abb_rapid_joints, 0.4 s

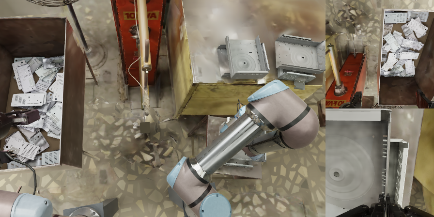R joints 33 -31 121 -193 -104 48, 344 -645 -122, -8 -32 -94, 97 -26 0, 4. L joints 71 -127 111 -102 -81 -15, 373 308 538, 48 0 -88, 1 100 1, 88. Camera 145 -9 1165, 29 -13 -95, -16 -98 9
T_ROB_R: MoveAbsJ [33.2,-30.6,121.0,-193.0,-103.6,47.5], vmax, fine, tool0;
T_ROB_R: g_MoveTo 4.5;
T_ROB_L: MoveAbsJ [71.3,-126.6,111.1,-101.5,-81.2,-15.0], vmax, fine, tool0;
T_ROB_L: g_MoveTo 87.5;

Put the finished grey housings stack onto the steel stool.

T_ROB_R: MoveAbsJ [33.2,-29.0,120.1,-194.0,-103.6,47.4], vmax, fine, tool0;
T_ROB_R: g_MoveTo 0.0;
T_ROB_L: g_MoveTo 87.6;
